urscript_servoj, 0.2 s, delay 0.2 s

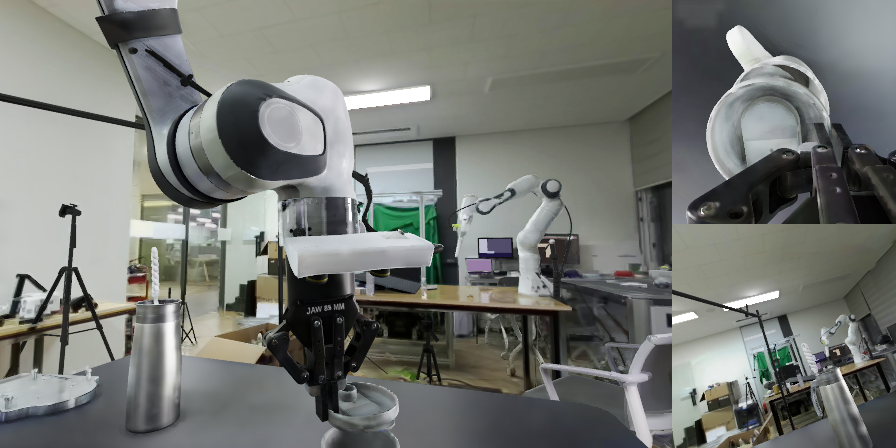R joints -31 2 10 -150 -4 154 -66, 414 -161 170, 3 -4 -100, -74 67 -5, 8. Camera 86 -321 333, 91 41 8, 42 -91 0
servoj([-0.5354, 0.0353, 0.1713, -2.6225, -0.0629, 2.6938, -1.1506])
rq_move(232)

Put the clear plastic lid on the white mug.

servoj([-0.5451, 0.0068, 0.1730, -2.6536, -0.0295, 2.7106, -1.1989])
rq_move(254)
